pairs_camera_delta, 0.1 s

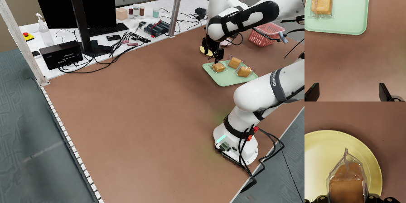R 539 -493 1462, -9 66 74, 66 -52 54, 42. L 335 -245 949, 19 54 82, 42 71 -57, 89. Camera 767, 10 -66 -75

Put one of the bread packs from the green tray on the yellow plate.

R: position x=+0 y=+0 z=+4 rotation rx=+0.6 ry=-0.5 rz=+0.0 grip=+1 | L: position x=+0 y=+0 z=+0 rotation rx=+0.1 ry=+0.0 rz=+0.0
